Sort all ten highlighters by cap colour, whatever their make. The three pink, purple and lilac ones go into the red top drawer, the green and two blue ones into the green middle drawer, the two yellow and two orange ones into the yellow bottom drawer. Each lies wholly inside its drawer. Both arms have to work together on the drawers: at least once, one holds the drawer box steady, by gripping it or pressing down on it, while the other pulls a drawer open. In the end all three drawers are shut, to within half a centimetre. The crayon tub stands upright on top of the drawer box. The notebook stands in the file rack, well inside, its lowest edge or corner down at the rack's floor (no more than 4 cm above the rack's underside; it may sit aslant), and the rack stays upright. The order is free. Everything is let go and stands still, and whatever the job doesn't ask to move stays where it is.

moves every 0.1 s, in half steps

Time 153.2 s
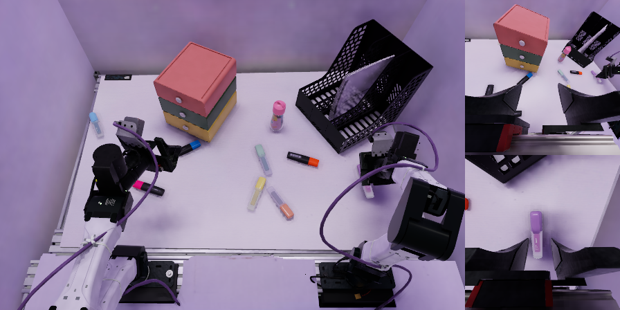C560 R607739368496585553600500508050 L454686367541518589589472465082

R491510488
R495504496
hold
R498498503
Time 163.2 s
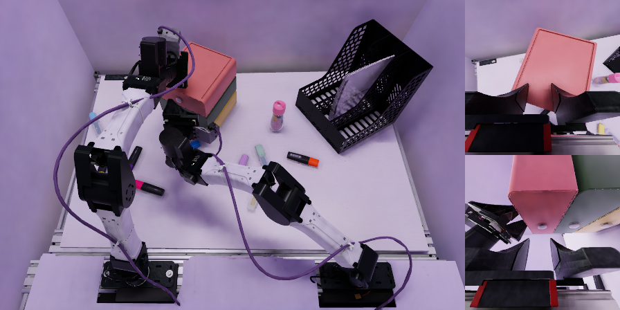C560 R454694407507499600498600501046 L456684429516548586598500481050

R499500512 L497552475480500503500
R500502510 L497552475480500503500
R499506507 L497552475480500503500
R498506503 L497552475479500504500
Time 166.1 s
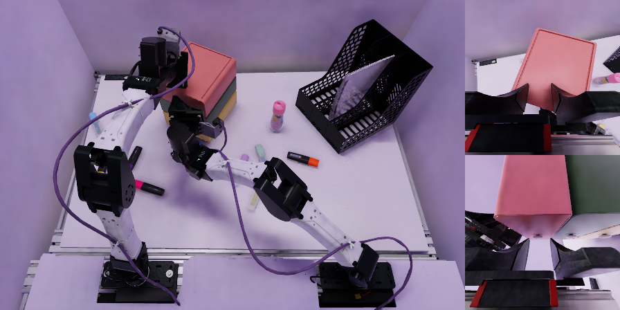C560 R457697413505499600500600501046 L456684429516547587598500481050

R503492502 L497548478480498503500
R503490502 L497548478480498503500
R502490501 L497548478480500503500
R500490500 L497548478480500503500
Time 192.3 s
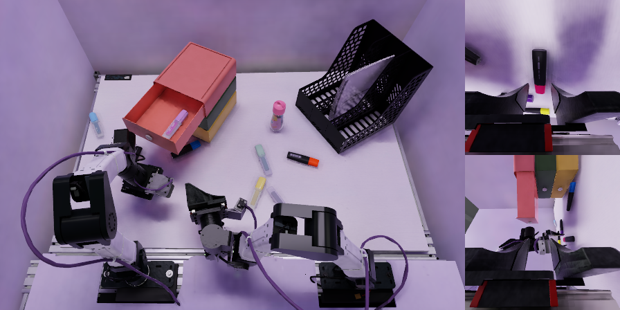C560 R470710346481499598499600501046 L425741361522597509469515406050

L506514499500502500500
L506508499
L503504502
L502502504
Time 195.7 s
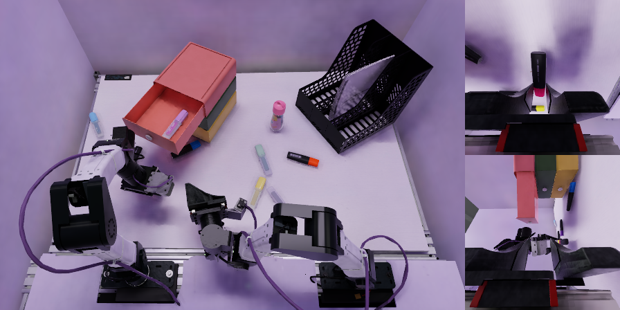C560 R470710346481499598499600501046 L427734357524597504474510404026

L508354499504460488490
L508326499505450486490
L509306502506440482490
L508302499504432478490
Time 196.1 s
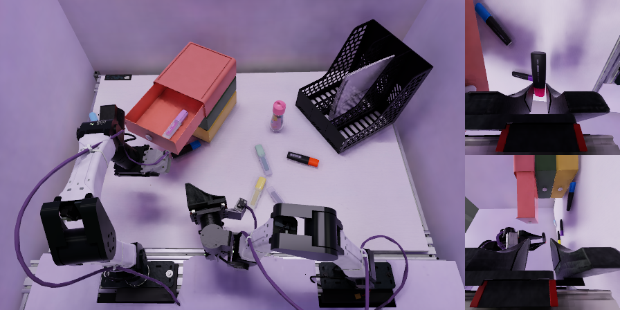C560 R470710346481499598499600501046 L428711361527595516495518402026

L504312505503420487490
L497320513501410496490
L506344538499406502490
L510370559498402506490
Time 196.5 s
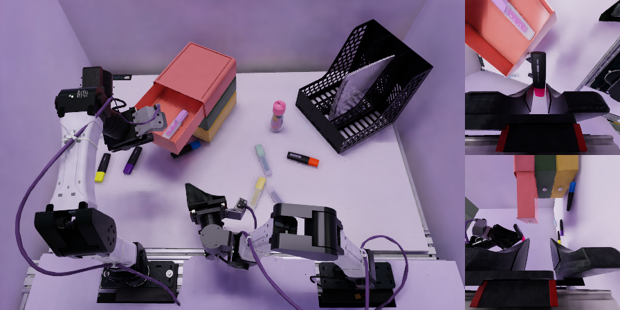C560 R470710346481499598499600501046 L429683368523592531531523408026

L513406571498406506490
L510428576501410508490
L507450589511420509490
L508464605521428509490
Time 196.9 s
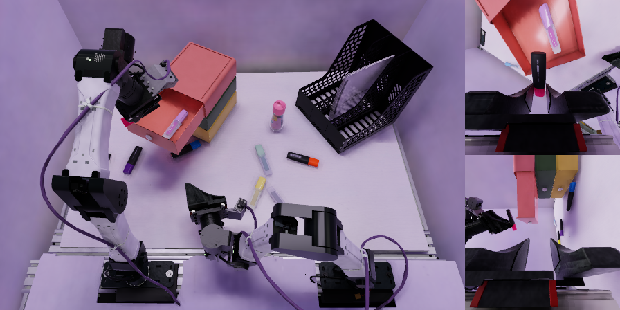C560 R470710346481499598499600501046 L434674383509593536560524424026

L506486590522438507490
L501498577521448506490
L494504556521456506490
L494500554524462506490
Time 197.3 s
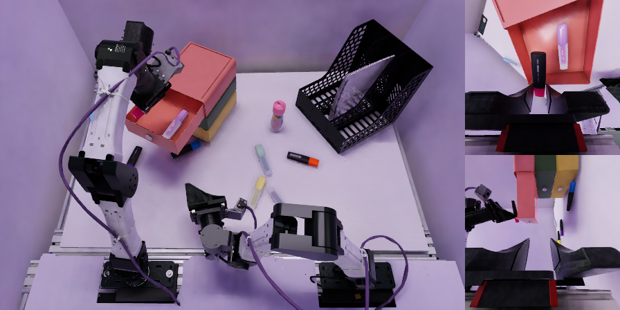C560 R470710346481499598499600501046 L437678392500592539574526439026

L495500549524468506490
L494512544519472505490
L494518541516474505490
L492520539516476505490
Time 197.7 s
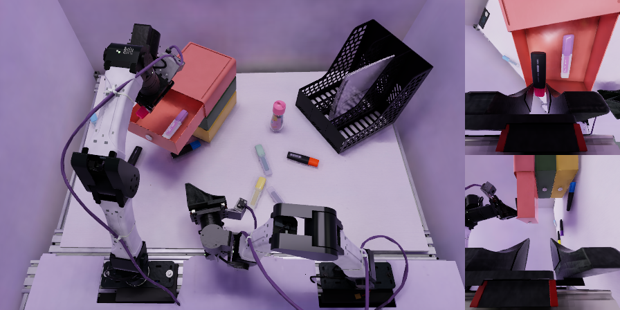C560 R470710346481499598499600501046 L438682395495591541580528447026

L493516538516478505490
L492518537516478505490
L492516534518480506490
L493518532518480506490
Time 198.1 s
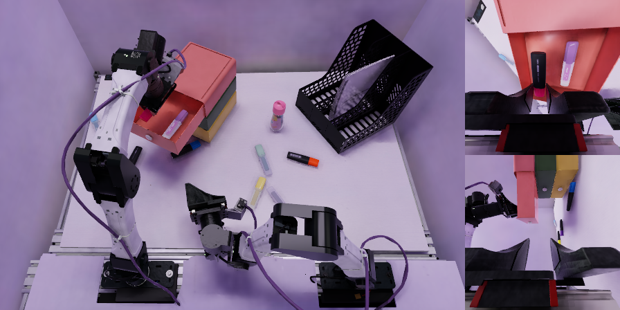C560 R470710346481499598499600501046 L438688397493591540583528452026

L494516531518482503490
L495508529520484503490
L495506529522488502490
L496506525519492502490
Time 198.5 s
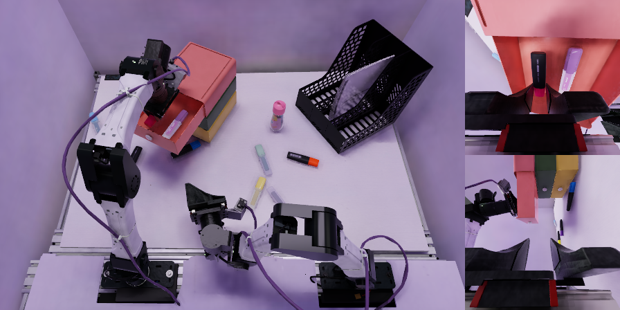C560 R470710346481499598499600501046 L439698398491592538586527456026

L497496523520496503490
L497486523523500503490
L495482514518500503490
L492480504515498504490
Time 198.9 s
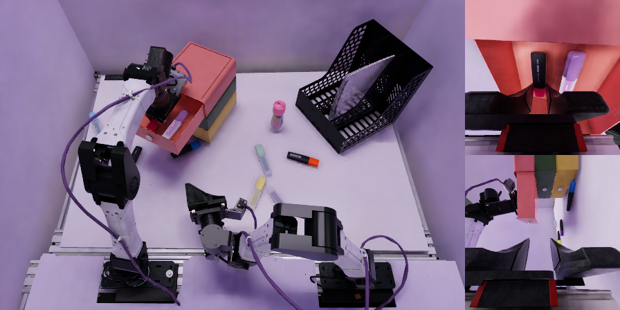C560 R470710346481499598499600501046 L439702399491592538586527456026

L492478504512498504490
L492478504512498504490
L492476504509498505490
L492478504509498505490
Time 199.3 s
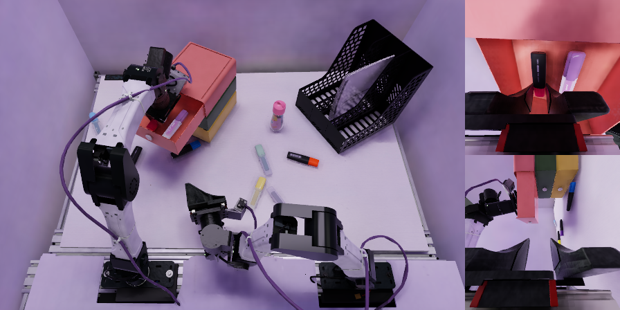C560 R470710346481499598499600501046 L439702399491591540586528456026

L492478504509498505490
L492478504509498505490
L492478504509498505490
L492480504508498503490
L494480505508500503490
L495484506506500502490
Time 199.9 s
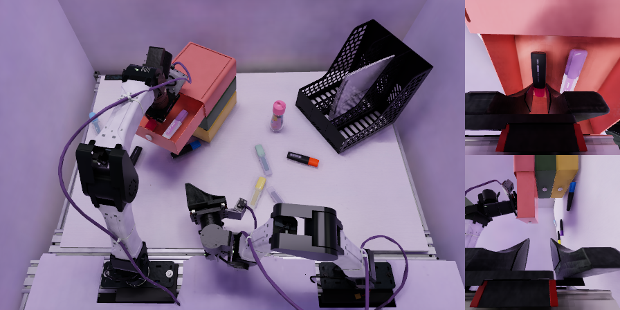C560 R470710346481499598499600501046 L438701398489591541586530457026

L498488506
L499494504
L501496506
L501496506
L502496504
L502498504
L502496504
L502496504
L502498504
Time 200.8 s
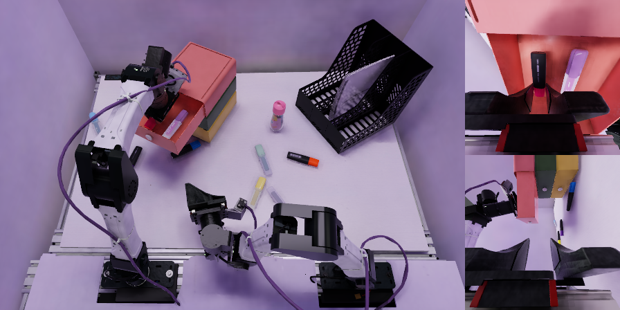C560 R470710346481499598499600501046 L438700399488590542586531458026

L502498504
hold
hold
hold
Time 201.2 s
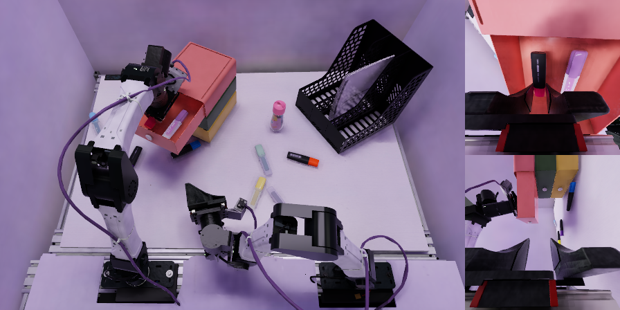C560 R470710346481499598499600501046 L438699399489590543586531458026

hold
hold
L500504500500500500524
L500504500500500500524
L500504500500500500523
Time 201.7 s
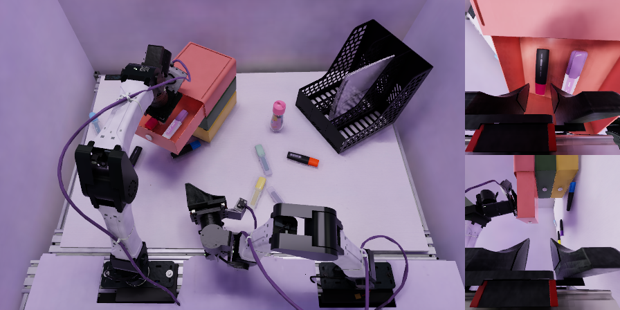C560 R470710346481499598499600501046 L438699399489589543585531458048

hold
L500504497
L500504497
L500504497
L500504497
L500504497
L498500486494500501500
L496498476489500501500
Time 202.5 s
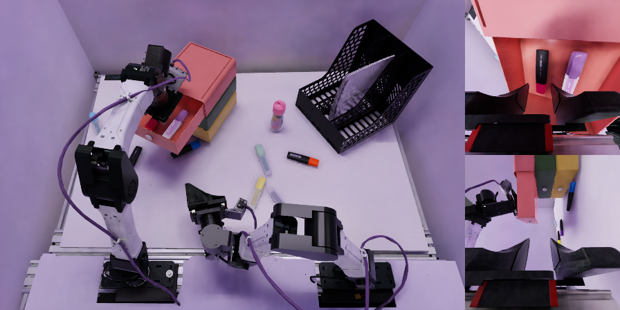C560 R469710346481499598499600501046 L438699399489589543585531458049

L496488476489500501500
L497480478489500501500
L501468486494502498500
L504466488495504496500
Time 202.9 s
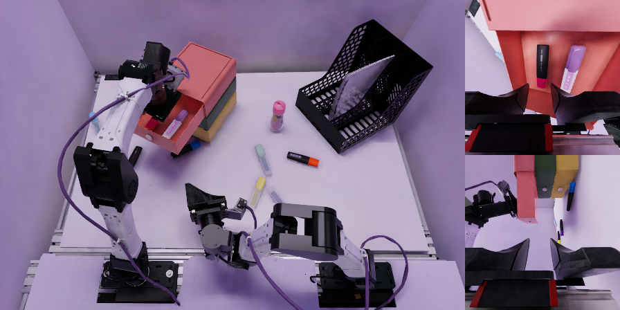C560 R469710346481499598499600501046 L438695398489590542585531458049

L503470487494506495500
L501470486494508495500
L499460484497508490500
L496452482501506488500
